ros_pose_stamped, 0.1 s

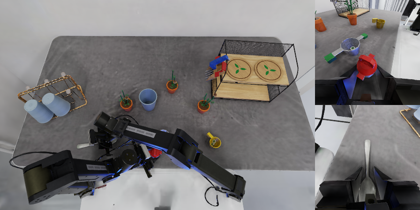R 196 282 15, -13 61 -78, 98 20 0, 30. L 145 22 19, 38 -74 -55, -89 -46 0, 43. Camera -7 2 887, 41 1 -91, 1 -100 -1
right_pose: {position: {x: 0.1959, y: 0.2821, z: 0.0146}, orientation: {x: -0.598, y: -0.730, z: -0.209, w: 0.258}}
right_gripper: {position: 0.0302}
left_pose: {position: {x: 0.1452, y: 0.0223, z: 0.0193}, orientation: {x: 0.754, y: -0.457, z: 0.403, w: 0.246}}
left_gripper: {position: 0.0434}

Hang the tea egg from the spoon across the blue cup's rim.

right_pose: {position: {x: 0.1946, y: 0.2831, z: 0.0148}, orientation: {x: -0.601, y: -0.727, z: -0.208, w: 0.259}}
right_gripper: {position: 0.0296}
left_pose: {position: {x: 0.1452, y: 0.0223, z: 0.0193}, orientation: {x: 0.753, y: -0.458, z: 0.404, w: 0.246}}
left_gripper: {position: 0.0000}
